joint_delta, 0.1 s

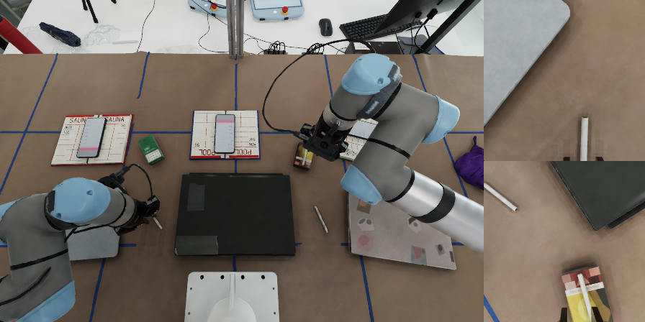R joints 43 -63 101 -94 120 -92, 479 -255 106, -4 -2 -100, 53 85 -4, 26. L joints -22 -100 -113 -100 -105 -118, 282 267 33, -1 0 -100, 67 -74 0, 26. Camera 226 -17 691, 35 -1 -94, -1 -100 1

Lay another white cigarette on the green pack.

R503501508490503523501 L507496511492505515501
